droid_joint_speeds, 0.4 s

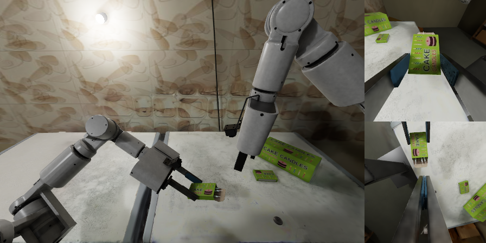R joints 18 87 36 -66 93 124 4, 360 -142 228, 4 9 -99, 91 -41 0, 0. L joints -143 -94 133 -83 -86 80 40, 386 -36 114, -31 -84 -45, -95 30 8, 51. Torso joints 87. Base. Camera 50 1 504, 90 0 -44, 0 -100 -1

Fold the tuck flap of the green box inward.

[0.00, 0.00, 0.00, 0.00, 0.00, 0.00, 0.00, 1.00, 0.08, -0.20, -0.40, 0.60, -0.49, 0.03, 0.82, 0.48, 0.000, 0.000, 0.000, 0.000]
